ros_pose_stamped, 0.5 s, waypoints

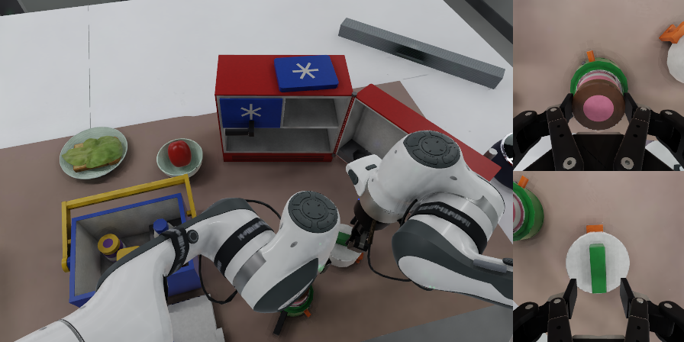R 369 -276 137, 7 4 -100, 82 -57 3, 50. L 304 -119 91, -3 -1 -100, 13 -99 1, 66. Camera 135 9 834, 54 -13 -83, -23 -97 0
right_pose: {position: {x: 0.3688, y: -0.2763, z: 0.1373}, orientation: {x: -0.886, y: -0.462, z: -0.039, w: 0.004}}
right_gripper: {position: 0.0504}
left_pose: {position: {x: 0.3040, y: -0.1192, z: 0.0907}, orientation: {x: 0.998, y: 0.066, z: -0.013, w: 0.005}}
left_gripper: {position: 0.0658}

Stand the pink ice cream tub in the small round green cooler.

right_pose: {position: {x: 0.3698, y: -0.2758, z: 0.1371}, orientation: {x: -0.887, y: -0.461, z: -0.039, w: 0.004}}
right_gripper: {position: 0.0498}
left_pose: {position: {x: 0.3094, y: -0.1160, z: 0.0752}, orientation: {x: 0.998, y: 0.064, z: -0.003, w: -0.002}}
left_gripper: {position: 0.0252}
